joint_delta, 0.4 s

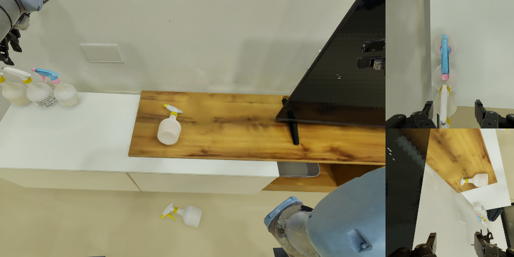R joints 31 -106 93 -42 -38 -131, 425 -384 907, 50 72 -49, -82 57 0, 55. L joints 93 -65 68 -97 -74 276, 677 593 711, 5 29 -96, -100 4 -4, 62. Camera 74 9 1187, 53 -4 -85, -4 -100 2

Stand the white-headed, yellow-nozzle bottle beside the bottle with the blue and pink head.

R500500500500500500499 L351402586582735300499
